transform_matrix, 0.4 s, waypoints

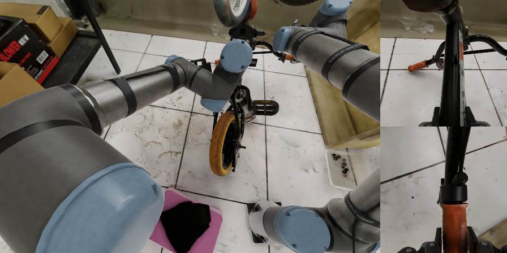R 722 -569 188, 30 -23 -93, 81 -45 37, 33. L 603 -234 275, 68 -32 -66, -32 -94 13, 33. Camera 76 -9 741, 44 -3 -90, -3 -100 2
right matrix: 0.508 0.809 0.297 0.722 0.860 -0.454 -0.235 -0.569 -0.055 0.374 -0.926 0.188; gripper: 0.033
left matrix: 0.661 -0.321 0.678 0.603 -0.123 -0.938 -0.324 -0.234 0.740 0.131 -0.659 0.275; gripper: 0.033

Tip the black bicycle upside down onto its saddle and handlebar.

right matrix: 0.508 0.807 0.301 0.721 0.861 -0.479 -0.169 -0.581 0.008 0.346 -0.938 0.165; gripper: 0.000
left matrix: 0.660 -0.323 0.678 0.601 -0.174 -0.944 -0.281 -0.253 0.731 0.068 -0.679 0.273; gripper: 0.000
